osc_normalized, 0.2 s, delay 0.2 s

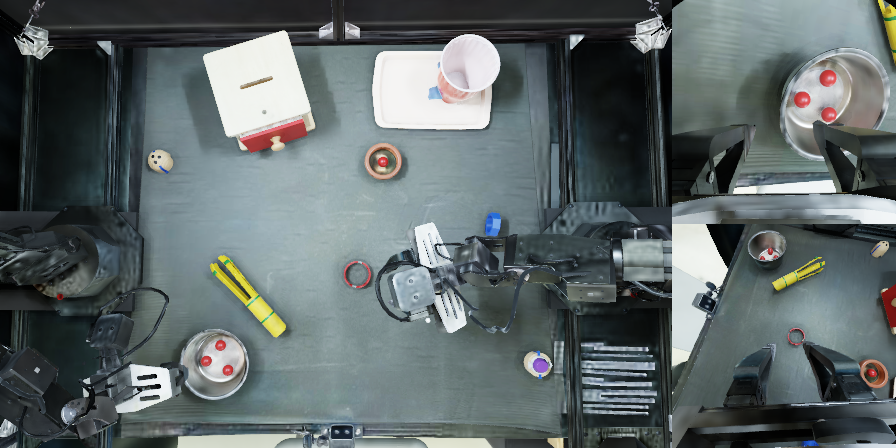R -43 -79 146, -21 65 -73, 96 28 -2, 41. L -191 287 83, 4 -25 -97, 17 -95 26, 46. Camera 3 -6 849, 8 1 -100, 0 -100 -1

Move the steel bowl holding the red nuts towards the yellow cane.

[-0.027, -0.016, 0.009, 0.038, -0.012, 0.044, -0.28, 0.000, 0.000, 0.000, 0.000, 0.000, 0.000, -0.47]
